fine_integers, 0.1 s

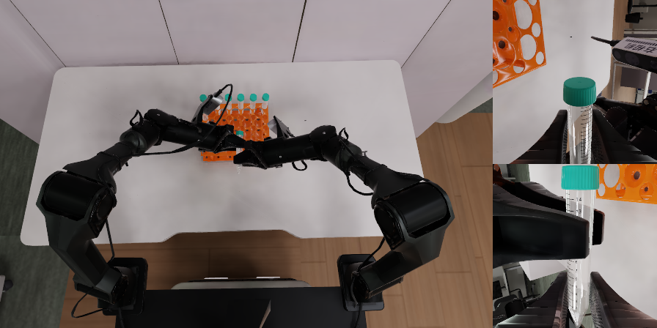R 288 -5 161, 0 86 -52, -2 -52 -86, 16. L 332 -1 159, -2 -86 -51, -4 -51 86, 16. Camera 34 -9 921, 30 -1 -95, -2 -100 1
28821,-480,16078,-21150,246,129,1571,33214,-133,15896,21094,-498,3,1614

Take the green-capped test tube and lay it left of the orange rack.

28822,-479,16079,-21150,247,129,532,33214,-132,15895,21094,-504,6,572
